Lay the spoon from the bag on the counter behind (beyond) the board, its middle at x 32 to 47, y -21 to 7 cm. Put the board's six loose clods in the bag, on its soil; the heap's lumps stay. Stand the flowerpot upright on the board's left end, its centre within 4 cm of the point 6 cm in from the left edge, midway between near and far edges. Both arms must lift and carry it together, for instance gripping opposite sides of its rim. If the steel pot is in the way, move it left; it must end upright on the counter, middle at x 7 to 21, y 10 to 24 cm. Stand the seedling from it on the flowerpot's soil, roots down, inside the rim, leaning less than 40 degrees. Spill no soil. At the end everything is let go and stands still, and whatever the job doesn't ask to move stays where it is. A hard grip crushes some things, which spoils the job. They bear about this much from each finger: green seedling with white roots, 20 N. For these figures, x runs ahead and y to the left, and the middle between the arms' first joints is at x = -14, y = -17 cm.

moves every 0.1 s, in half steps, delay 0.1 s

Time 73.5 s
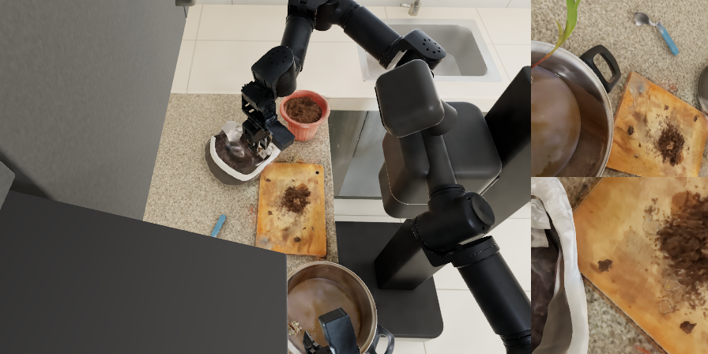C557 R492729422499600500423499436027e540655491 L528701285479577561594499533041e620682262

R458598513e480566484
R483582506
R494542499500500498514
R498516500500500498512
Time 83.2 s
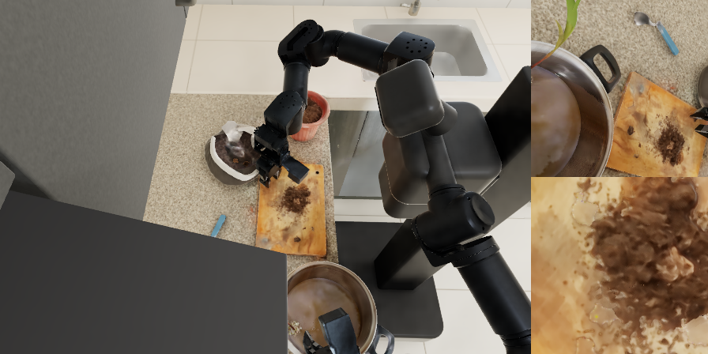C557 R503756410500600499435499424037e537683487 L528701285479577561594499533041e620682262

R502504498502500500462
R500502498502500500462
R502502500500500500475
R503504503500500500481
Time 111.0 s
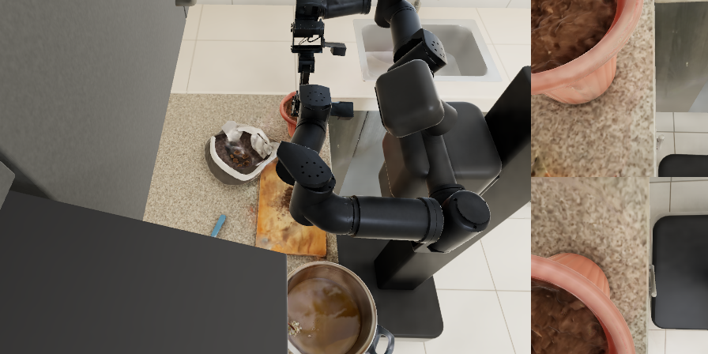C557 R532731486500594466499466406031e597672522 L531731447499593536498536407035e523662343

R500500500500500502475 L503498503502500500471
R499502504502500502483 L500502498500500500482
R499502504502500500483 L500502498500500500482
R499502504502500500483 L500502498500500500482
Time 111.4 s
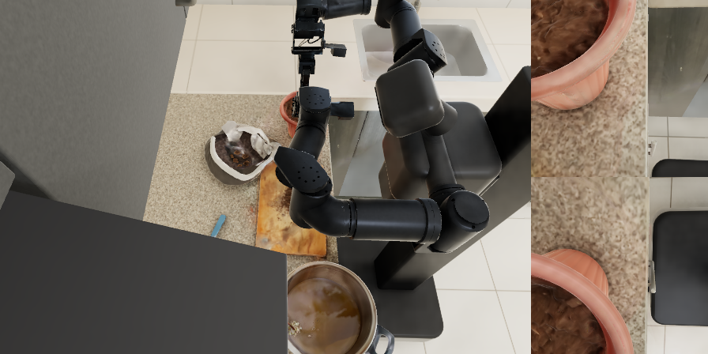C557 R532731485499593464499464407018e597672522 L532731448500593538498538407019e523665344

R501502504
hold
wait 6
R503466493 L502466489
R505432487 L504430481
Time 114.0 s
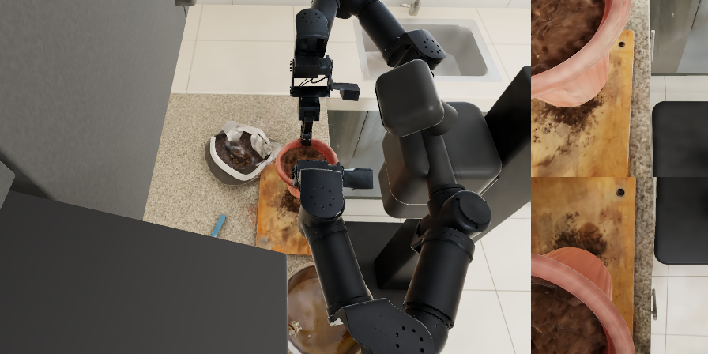C557 R527705409499594465499465406018e557656508 L527706372500593538497538408018e554661272

R484550399e411526421 L477546397
R483560403e418542418 L476556401
R485568423 L478564421
R485570442 L478566439
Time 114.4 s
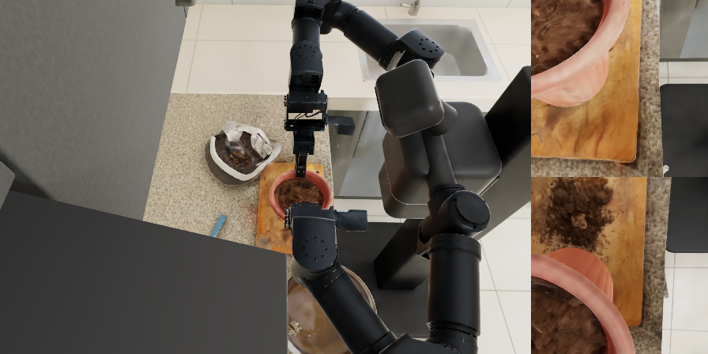C557 R523715389498594465500465406018e541659493 L523716352500592538497538408018e567666264

R488562464 L482560463
R493554479 L485552477
R496538491e492532490 L489534488
R499526494e497528495 L492522493
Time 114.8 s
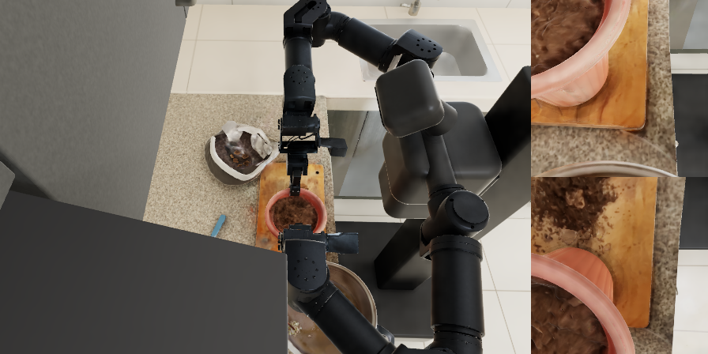C557 R520726382499594465500465406018e535664486 L520727345501592538498538408018e570669263

R502514498 L493510497
R502510500 L495508497
R500500500500500500490 L500500500500500500490
R500500500 L500500500
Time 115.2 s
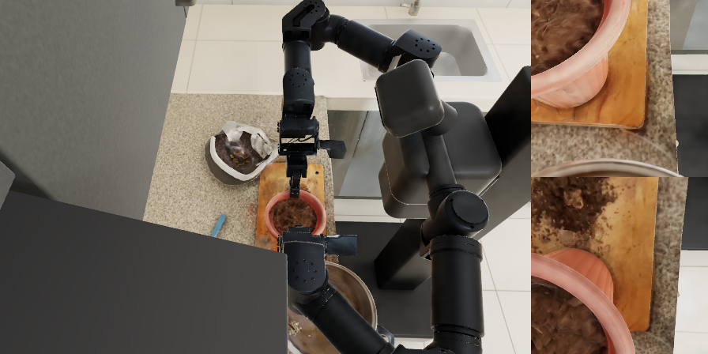C557 R520727382499594465500465406018e535666485 L520728345501592539498539408018e570669263

hold
hold
hold
R500502500500500500521 L498502500500500502521
R500502500500500500521 L498502500500500502521
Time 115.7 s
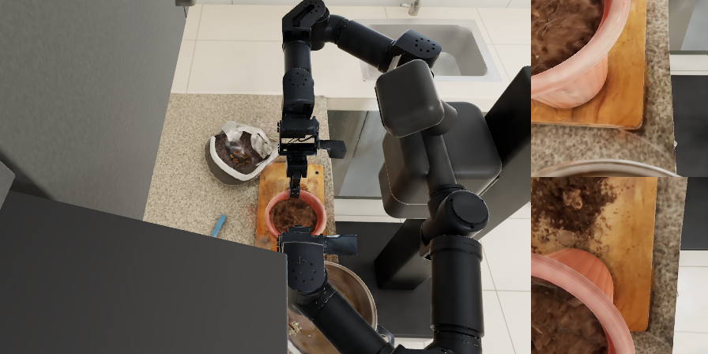C557 R520727382499594465500465406019e535666485 L520728345501592539498539408019e570669263

R500500500500500500517 L500500500500500500517
L500498500500500500505
hold
hold
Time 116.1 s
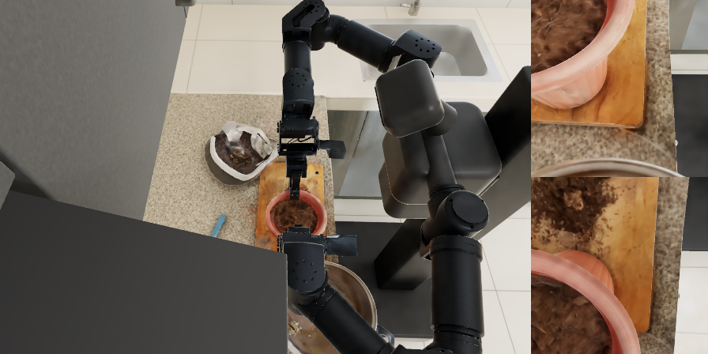C557 R520728382499594466500466406037e535666486 L520728345501592539498539408036e571669263

R502470510 L499462486
R502442520 L499428469
R497420550 L497424451501480494500
R496416575 L502438444500460484500
R493436598e567500579 L509460447502440471500
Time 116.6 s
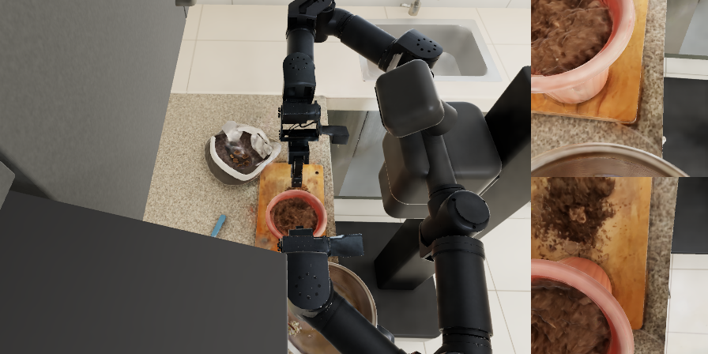C557 R521717389500594466501466406037e539662492 L521717338503592539510538408036e576668261

R494458610e577516581 L511476457502428465500
R500478592 L517486455502424461500
R499484570 L519488455503426460500
R500492535 L516488453502426463500
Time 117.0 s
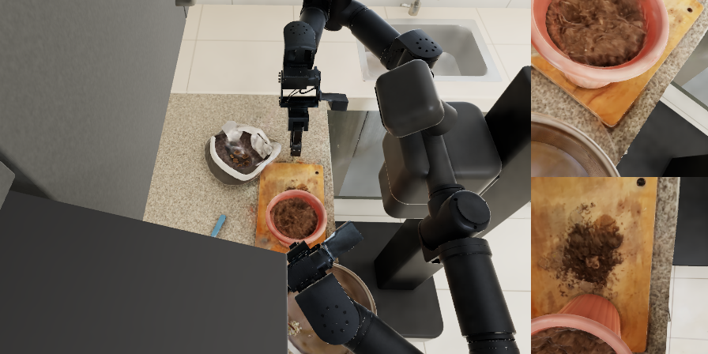C557 R520709408499594466501466406037e552663505 L524712328507590543564529429036e590669258

R498498511 L516490453502426463500
L514494454504426462500
L512496452504426464500
L510498453513424487500
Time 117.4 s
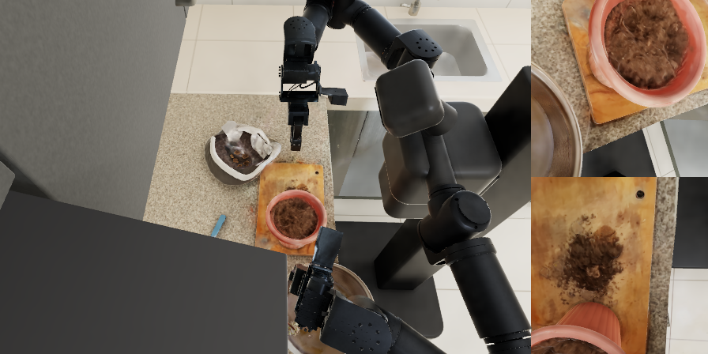C557 R520708411499594466500466406037e554663507 L527711318507587549597505476036e603670258

L504500454521422512500
L508506451524420517500
L508510453526420515500
L506514454526420515500
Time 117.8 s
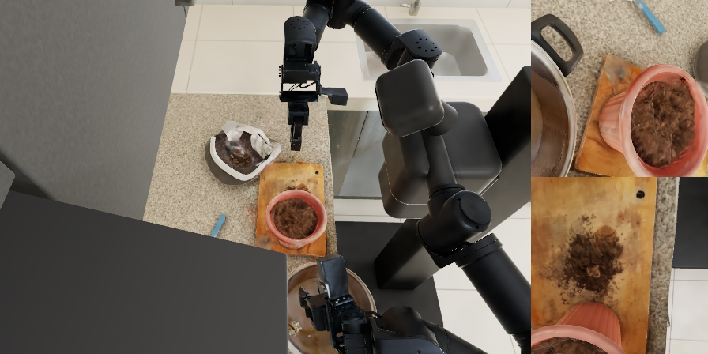C557 R520708411499594466500466406037e554663507 L527712308472578557593509534036e624676263

L504514454526420515500
L503514460526420517500
L500514465526420517500
L495520468521434514500
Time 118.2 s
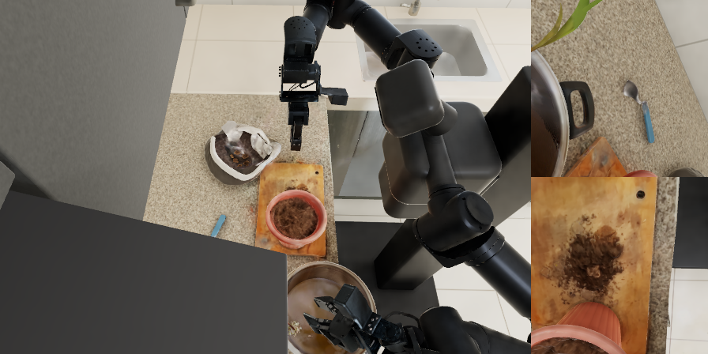C557 R520708411499594466500466406037e554663507 L527715298433563540556506583036e643688276

L489524468517448513500
L473536488512472508500
L459546509507494503500
L470528511
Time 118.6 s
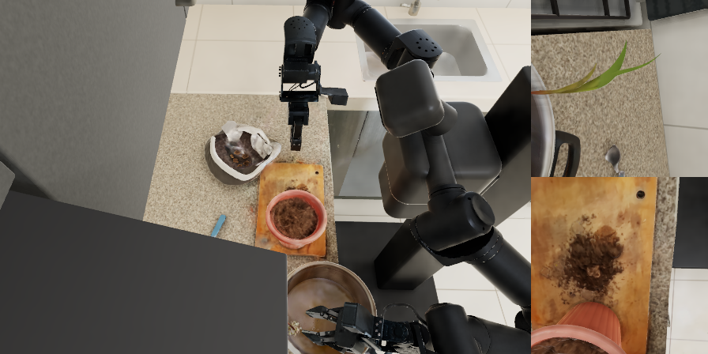C557 R520708411499594466500466406037e554663507 L523722293419554522527501596036e648700286

L492510508
hold
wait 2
L479510507498498500494
L461522511498496500494
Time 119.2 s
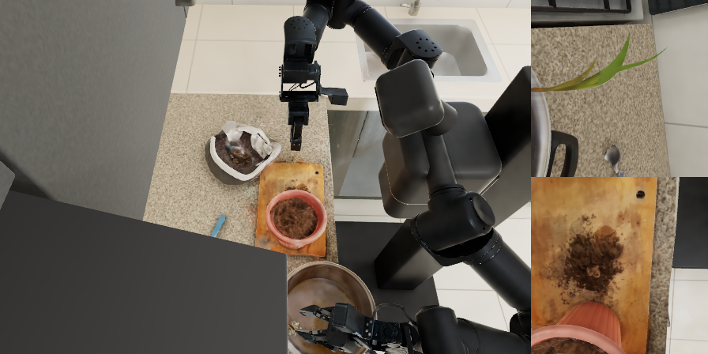C557 R520708411499594466500466406037e554663507 L520724294419554523527500596036e644701283

L457526518502498498493
L460526515502500498495
L464522512
L467520509
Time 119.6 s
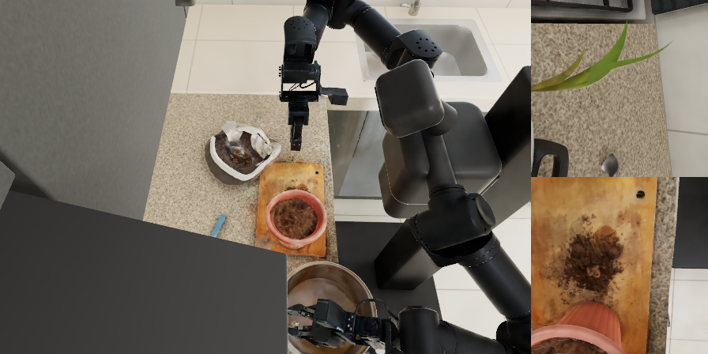C557 R520708411499594466500466406037e554663507 L513730296419555521525500597029e637704279

L481510506500500502477
L493502504500500502477
L498500500500500500485
hold
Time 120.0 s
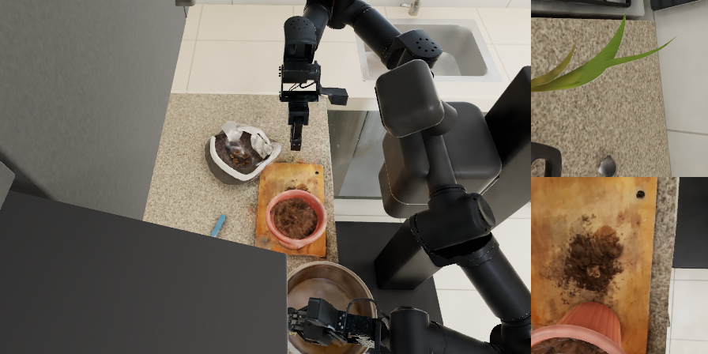C557 R520708411499594466500466406037e554663507 L509731298419554522526500597006e634705277

hold
hold
hold
L500500498500500500506
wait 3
L503472503
L506444509
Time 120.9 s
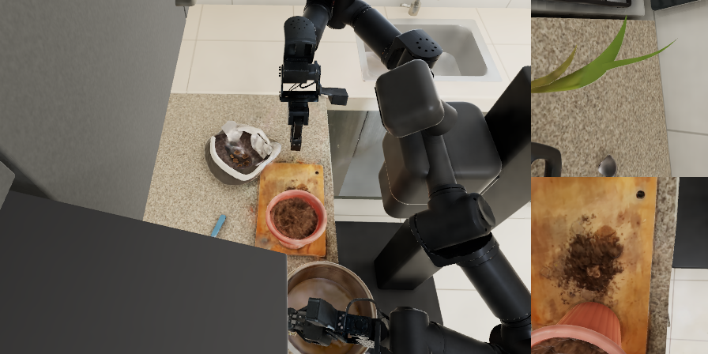C557 R520708411499594466500466406037e554663507 L510731298419555522526499597005e633705277

L503418522
L503410532
L501402553
L501398569497506503500
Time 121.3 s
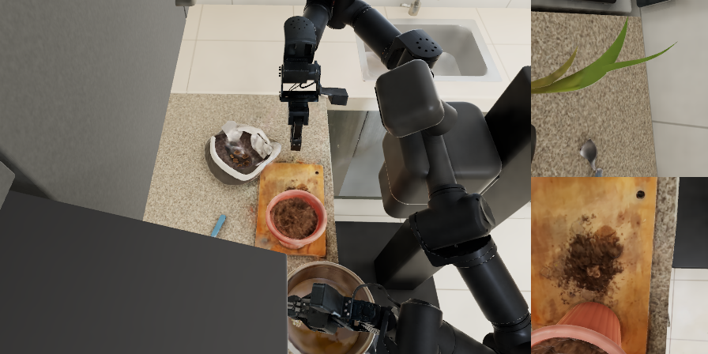C557 R520708411499594466500466406037e554663507 L511716303420555522525498597005e627702273

L501408586497512503500
L500420594497514503500
L505438605498516500500
L504448612498516500500
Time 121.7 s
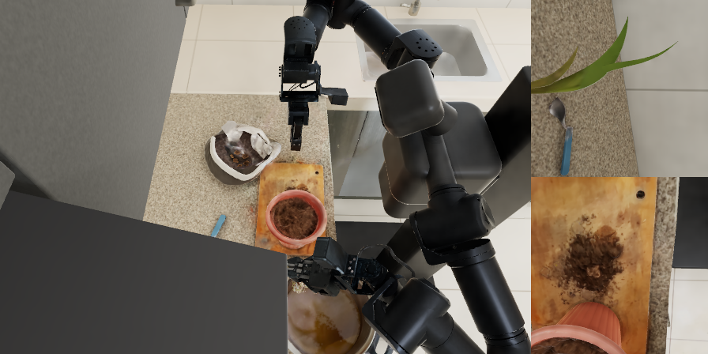C557 R520708411499594466500466406037e554663507 L511698321421554527531499595005e613690263

L503462616498516500500
L504472622498518500500
L507492625498518498500
L508506627498518498500
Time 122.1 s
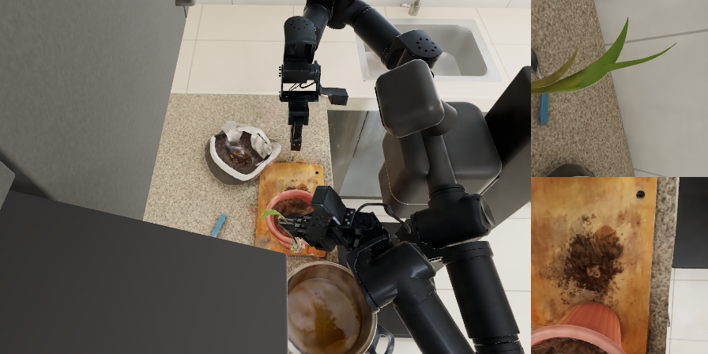C557 R520708411499594466500466406037e554663507 L511689345423553535541499591005e596673258

L511534612497514497500
L509554594497508497500
L510570563497506495500
L512576536499504494500
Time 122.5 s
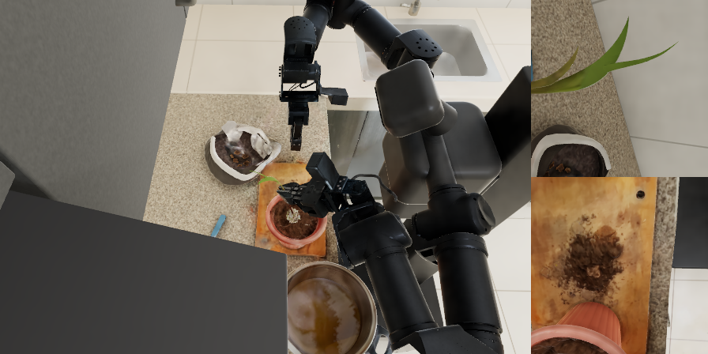C557 R520708411499594466500466406037e554663507 L510694365424552539547501588005e575658262

L509560514499502494500
L512546508499502494500
L507522503
L506512501
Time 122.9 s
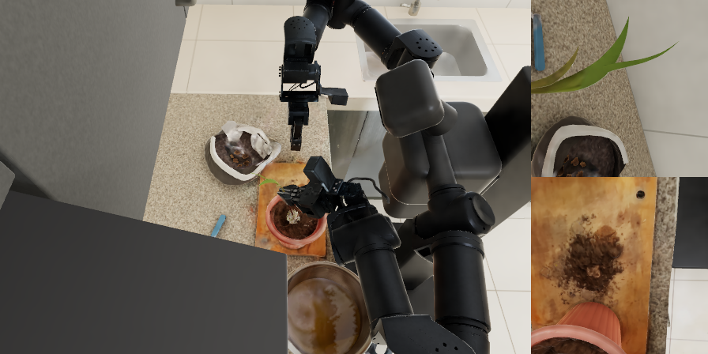C557 R520708411499594466500466406037e554663507 L511703369426554540548501588005e569658264

L504504501500500498537
L504504501500500498537
L504502501500500498528
L504502501502500500510
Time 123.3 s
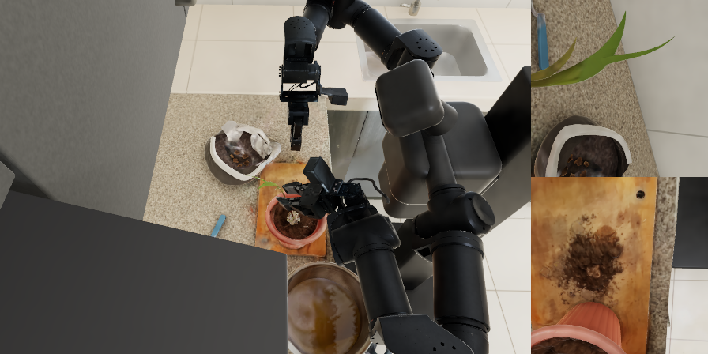C557 R520708411499594466500466406037e554663507 L511704369426554540548500588035e568659264

hold
hold
hold
hold
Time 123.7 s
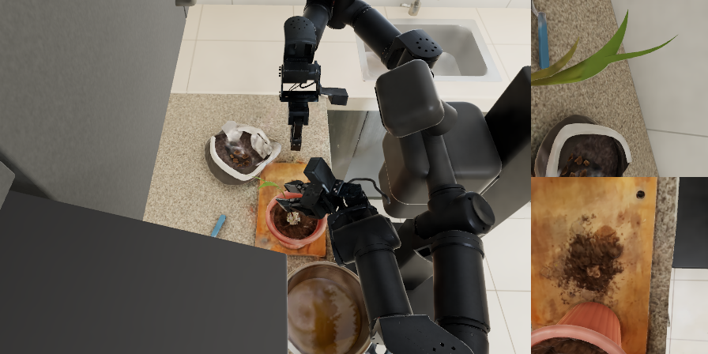C557 R520708411499594466500466406037e554663507 L512704369426554540548500588040e570659264

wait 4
L516482490
L535466480
L545448474
L549442471
L539446475
